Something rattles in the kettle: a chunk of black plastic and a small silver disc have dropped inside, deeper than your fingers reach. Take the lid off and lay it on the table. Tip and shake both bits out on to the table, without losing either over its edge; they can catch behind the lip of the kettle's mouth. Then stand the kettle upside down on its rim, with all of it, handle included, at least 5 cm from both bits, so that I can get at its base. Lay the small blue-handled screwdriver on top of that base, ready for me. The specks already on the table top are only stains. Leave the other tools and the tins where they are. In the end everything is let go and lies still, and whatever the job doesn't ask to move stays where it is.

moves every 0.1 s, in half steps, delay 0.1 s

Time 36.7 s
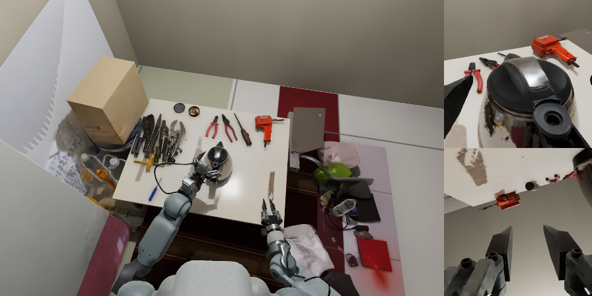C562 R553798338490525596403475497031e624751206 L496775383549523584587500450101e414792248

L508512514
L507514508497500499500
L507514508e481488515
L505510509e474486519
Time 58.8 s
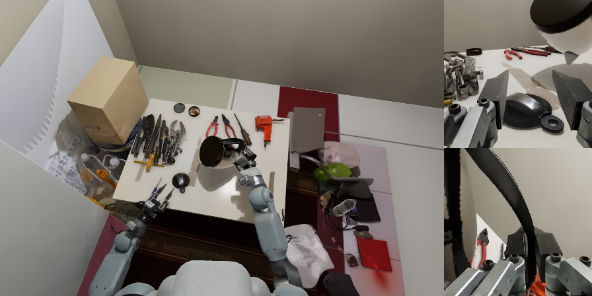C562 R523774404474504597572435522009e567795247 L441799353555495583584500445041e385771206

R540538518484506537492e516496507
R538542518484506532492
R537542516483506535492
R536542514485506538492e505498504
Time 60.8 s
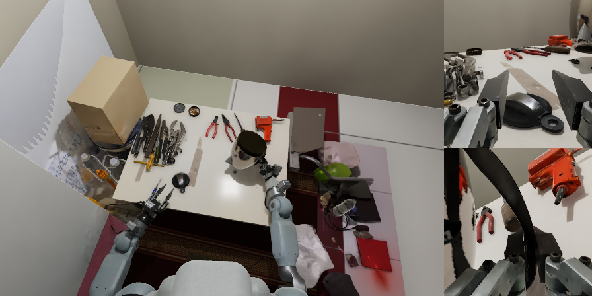C562 R552809401478518596585552510009e570796238 L441799353555495583584500445041e386771206

R504490491499502519492
R504488491498502517492e516496491
R500488491497504520492e520496491
R500488496499502510492
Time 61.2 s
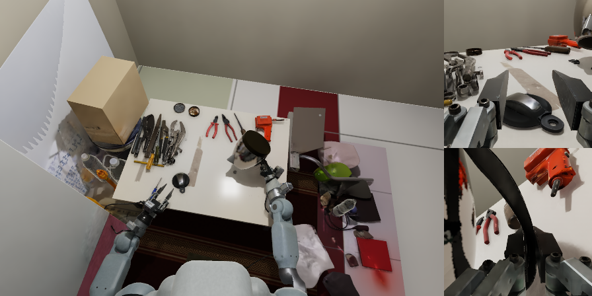C562 R553809399477518596577563507009e570796236 L441799353555495583584500445041e386771206

R493490499
R496488500
R497486502
R497488502
R498488501
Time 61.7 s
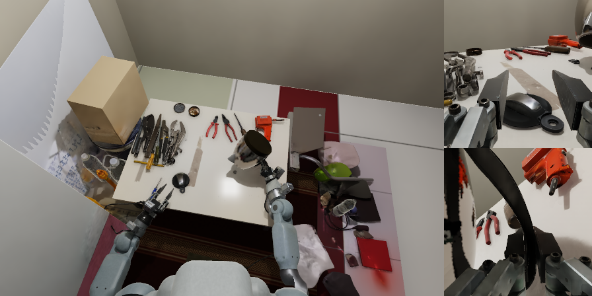C562 R553809399477518596576565506008e571796235 L441799353555495583584500445041e386771206

R498490501
R498492501
hold
hold
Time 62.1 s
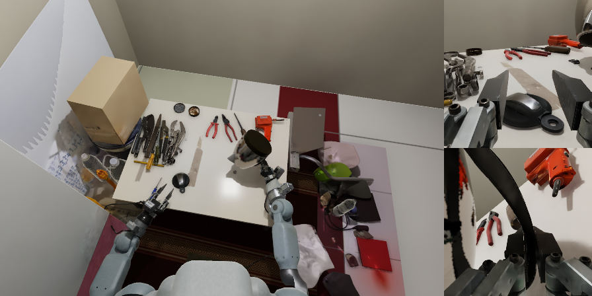C562 R553808399477517596576565506008e571796235 L441799353555495583584500445041e386771206

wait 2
R495486496503502494492 L486506496495496503500
R490472490506504487492 L473510490491492505500
R471458477510504478492 L455514482488486507500
R460452470512506472493e521496472 L443518477484482509500
R467468478507502484492e527492482 L465510483490490506500
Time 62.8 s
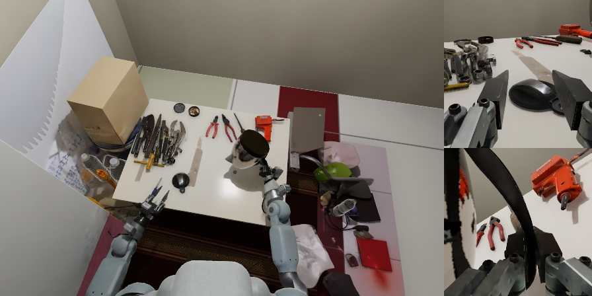C562 R552802397482515597582557507008e571796233 L435801351550502587587500450041e384768202

R460484470505500485493 L470506487491490505500
R457496458505506481493 L457512485489486504500
R448498458505502485493 L461512483490488506500
R447498459506502487493e508496474 L462512485490488506500
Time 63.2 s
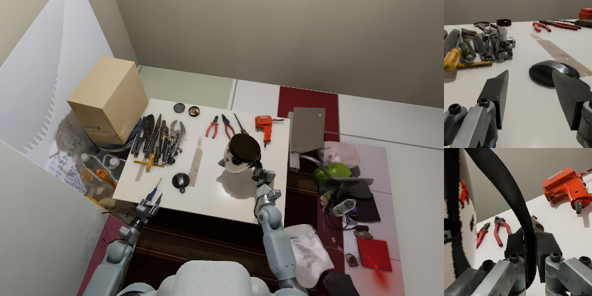C562 R543797390487511599590543507008e573795227 L425805348539512591592499460041e383762195

R449502455506504483493e513494474 L459512484490488506500
R440506451504502484493 L459512484489488504500
R443506452505502485493 L468508488490490503500
R443502452507504484493 L476504491493492504500
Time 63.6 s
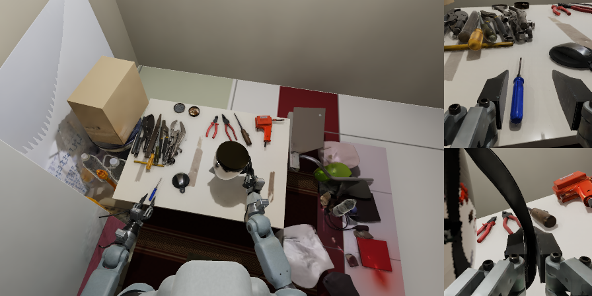C562 R534796381491507599595532506008e574795222 L417808345531521593595500469041e382758191

R444504454505504485493e504498486 L482504492495494503500
R443506452504504484493e508496491 L491500496
R442504450507502480493
R444504454507502484493
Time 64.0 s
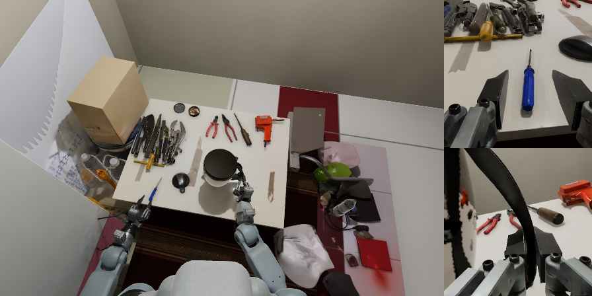C562 R524796372496503600598519504008e573795219 L414809343527525593596501472041e382756189

R452516460503502489493
R461526467502502492493e500500500
R468530472501502495493e507500508
R478518482
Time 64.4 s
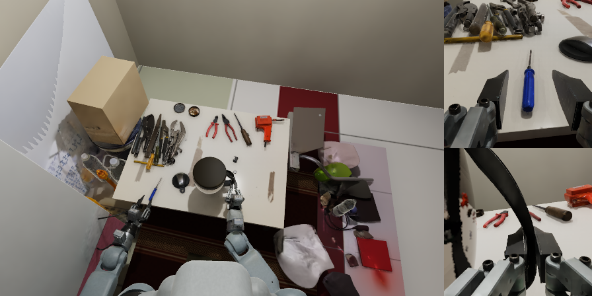C562 R515798366497499600599512503008e571795217 L414809343527525593596501472041e382756190

R488518491
R494522494
R493526492e512498514
R494520494e516498516
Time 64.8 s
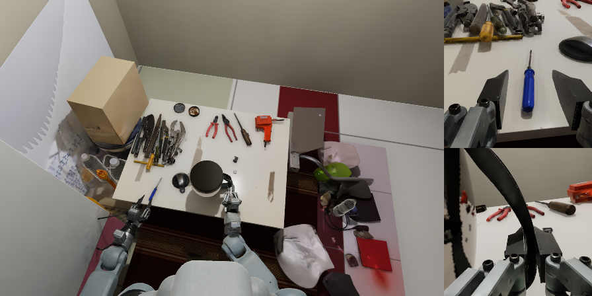C562 R512802363497499600599511503008e571795218 L414809343527525593596501472041e382756190

R494516497
R495516496
R498516497
R499516498e510498513
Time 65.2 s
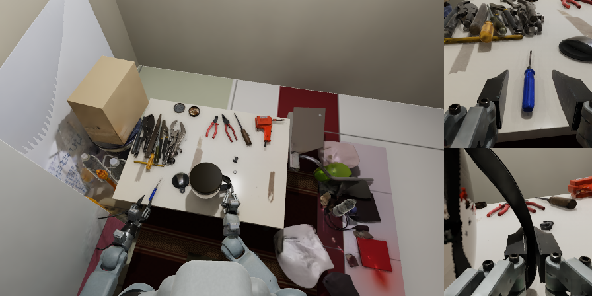C562 R511805362497499600599511503008e573795220 L414809343527525593596501472041e382756190

R499512498e512498516
R499506498
hold
hold
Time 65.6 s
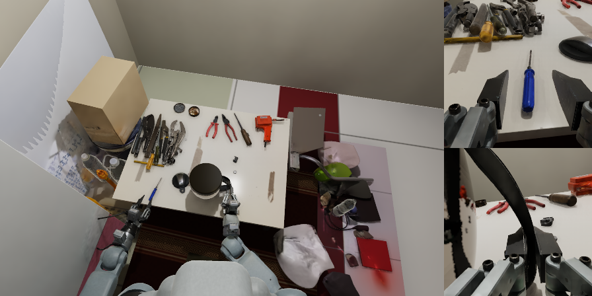C562 R511807362497499600599511503008e575794221 L414809343527525593596501472041e382756190

hold
hold
hold
R500504500 L503508510
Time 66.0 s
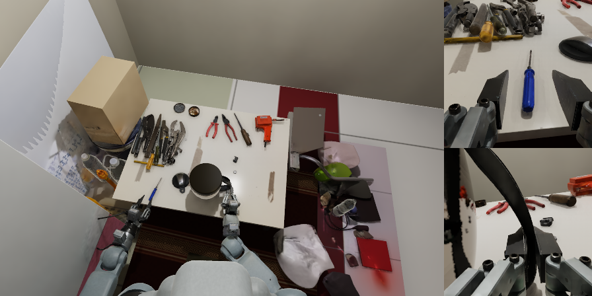C562 R511807362497499600599511503008e575794221 L414809343527525593596501472041e382756190

R500506500 L507516521498502501500
R500506500499500498523 L512530537
R500506500499500498523 L512536546498504501500
R502506499499500498518e511498512 L511538535
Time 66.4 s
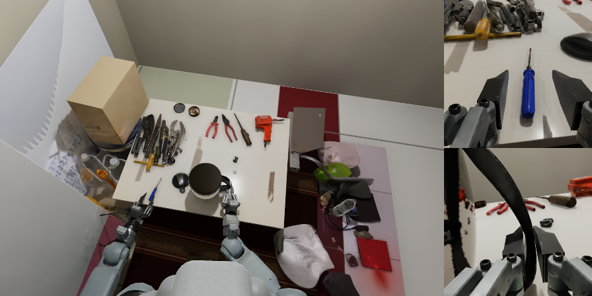C562 R511806362497498600599510503018e575794222 L416813348528526592596501471041e382760194

R501508497499500498506e512498514 L504534523
R499506487 L504528511
R500504475497498499500 L501520506
R500498456498494501500 L502510503500500500460
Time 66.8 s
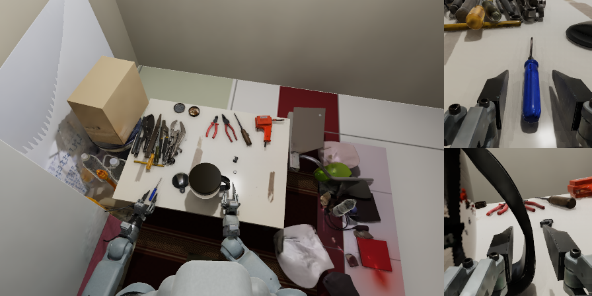C562 R511806361497498600599510503030e577794222 L417819352529527592595501470041e382764199

R504496450500492500500 L501504502500500500460
R502500462 L501500502500500500472
R508494474497492499500 L501500502500500500487
R515486478498490501500 L501500502500500500487
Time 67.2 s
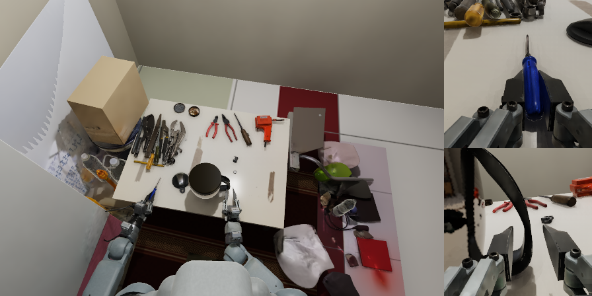C562 R511805354492498600599510508030e582791217 L417820353529527592595501470014e383765200

R521486481500490500500 L501500502500500500487
R515490487500492500500
R513494490
R510494494499496498500
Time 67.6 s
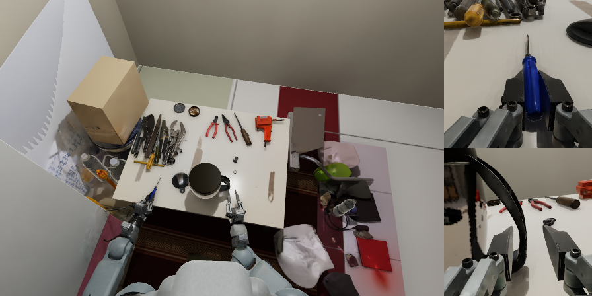C562 R514802350486498599598510514030e590787215 L417819353529527592595501470014e383765200

R512496493499494498500
R516494496500494500500
R515494494498494501500
R513496495
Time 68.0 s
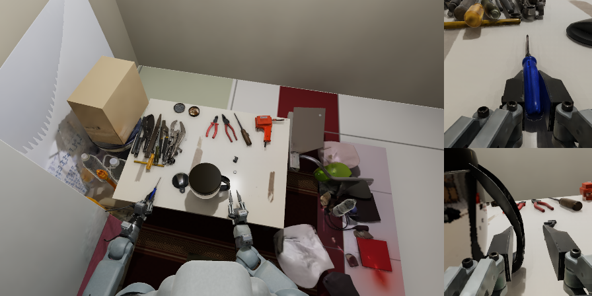C562 R515801349482498598598510518030e594785215 L417819353529527592595501470014e383765200

R507498496
R503502498
R503504498
R504506500
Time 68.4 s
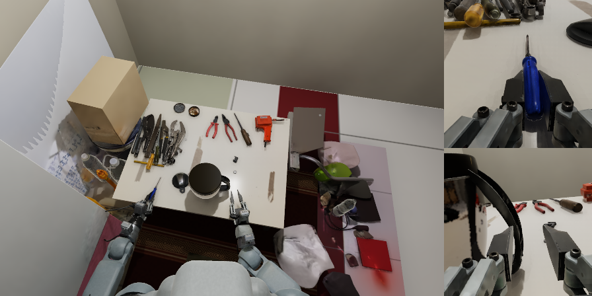C562 R517800349480499598597510520030e597783215 L417819353529527592595501470014e383765200

R504506500
R504506500
R502504499
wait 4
L509478500
L520456498502500499490
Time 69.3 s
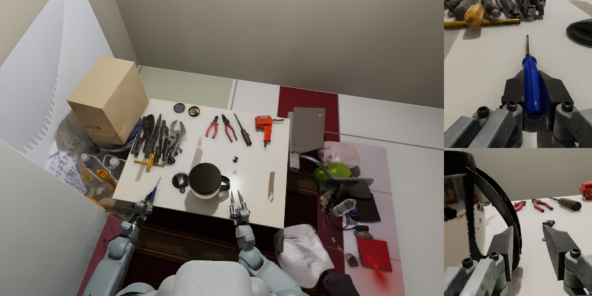C562 R517800349480499598598510520030e597783215 L417819353529527592595501470014e383765200

L537416500506500499490
L547396498506498499490
L555382499506500499490
L556380498506500499490
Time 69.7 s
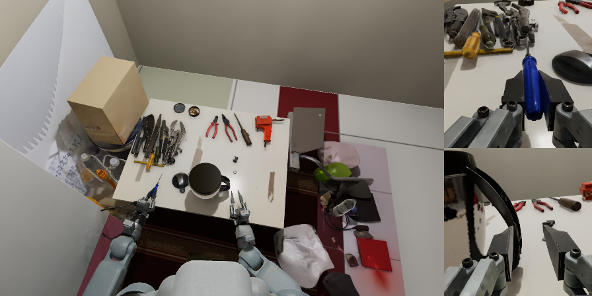C562 R517800349480499598598510520030e597783215 L423804353527525593596501472014e382762197

L559386499508500498490
L565396497507500496490
L572412498
L580418498506500499490
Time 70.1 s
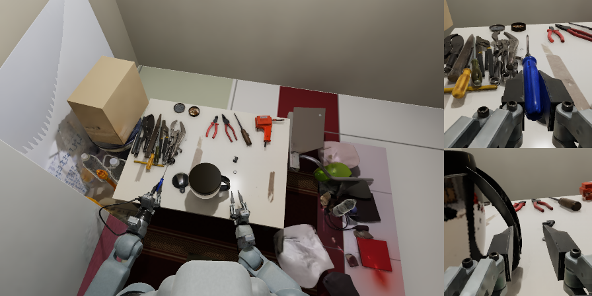C562 R517800349480499598598510520030e597783215 L434784353525522594596501474014e382762197

L581440497503498498490e526544525
L581458497e531550531
L577464498499500498490
L575476499
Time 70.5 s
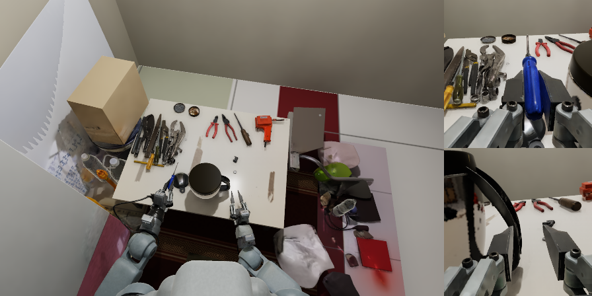C562 R517800349480499598598510520030e597783215 L449775353523522595597501476014e387770202

L580482498501500497490
L581492497499500498490
L559492499
L558492497499500498490e517524541
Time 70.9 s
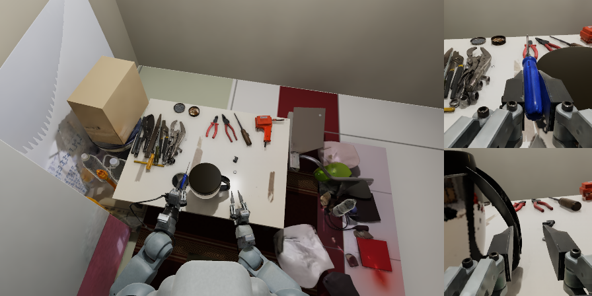C562 R517800349480499598598510520030e597783215 L462773353522523595597501477014e394780210

L561496498e525528548
L571496496499502498490
L555498499
L532500500
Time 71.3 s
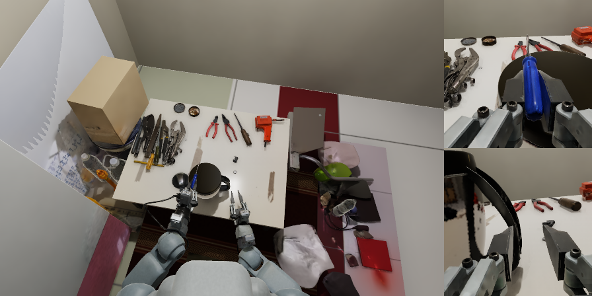C562 R517800349480499598598510520030e597783215 L474772352521524595598501479014e400785218

L521508500498500501490e493500527
L518516499e489498529
L522514499
L518512499
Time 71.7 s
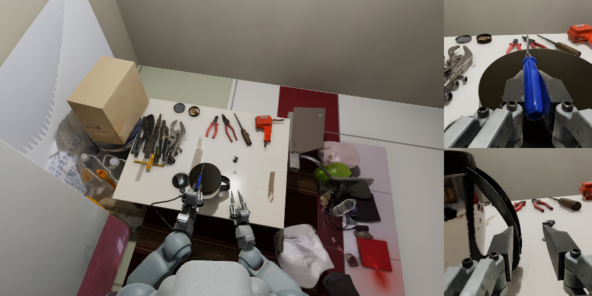C562 R517800349480499598598510520030e597783215 L478774352520525595598501479014e401787222

L514510501497500499490
L507504501e486494524
L504506500e477490525
L505508501
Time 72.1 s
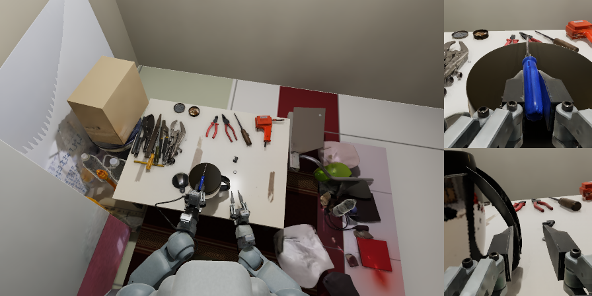C562 R517800349480499598598510520030e597783215 L480776352520526594598500479014e401787224

L509514500
L504510500
L502504499e487494514
Le487494514
